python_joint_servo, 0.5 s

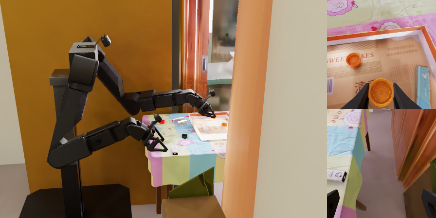R joints 18 11 -8 -128 -14 0 55, 332 -265 102, 83 1 -56, 1 -100 0, 99. L joints 37 3 -18 65 8 8 -51, 648 85 89, 76 -12 -64, -15 -99 1, 29. Camera 150 -1693 791, 12 93 -34, 99 -13 0
right.servo_j([0.308, 0.195, -0.145, -2.229, -0.239, -0.005, 0.962])
right.gripper.move(0.099)
left.servo_j([0.654, 0.046, -0.309, 1.127, 0.132, 0.147, -0.889])
left.gripper.move(0.029)

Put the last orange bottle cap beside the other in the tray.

left.servo_j([0.831, 0.100, -0.290, 0.713, 0.149, 0.165, -0.684])
left.gripper.move(0.018)
